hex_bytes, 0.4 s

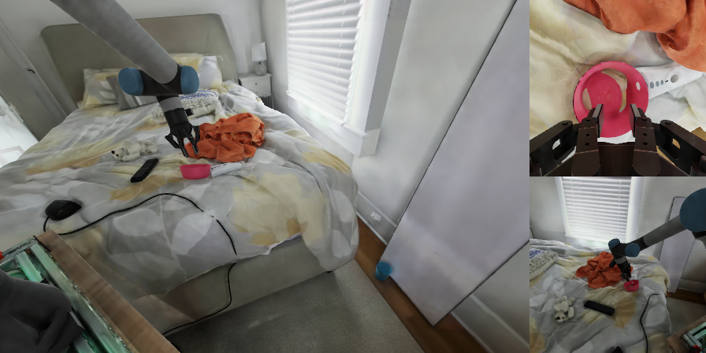R -317 357 703, 22 92 -32, 97 -19 14, 30. Camera 452, -5 58 81, 100 8 0

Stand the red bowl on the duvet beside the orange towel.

7EE70280B7FA7E970B929
